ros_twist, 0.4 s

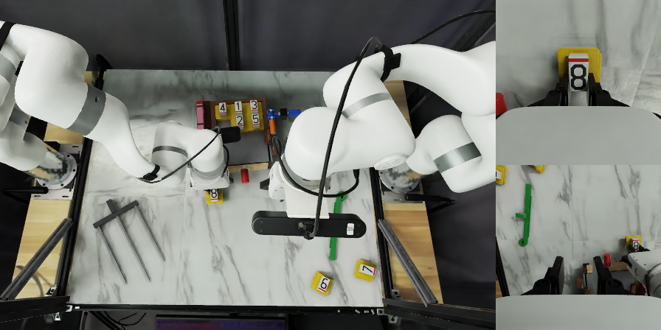R -147 -151 335, 0 0 -100, -1 100 0, 31. L -59 40 47, -1 0 -100, -11 99 0, 20. Camera -317 -66 991, 33 1 -94, 1 -100 0

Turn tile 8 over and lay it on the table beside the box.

right_twist: {linear: {x: 0.000, y: 0.000, z: 0.000}, angular: {x: 0.00, y: 0.00, z: 0.00}}
right_gripper: {position: 0.032}
left_twist: {linear: {x: 0.000, y: 0.000, z: -0.015}, angular: {x: 0.00, y: 0.00, z: 0.00}}
left_gripper: {position: 0.000}
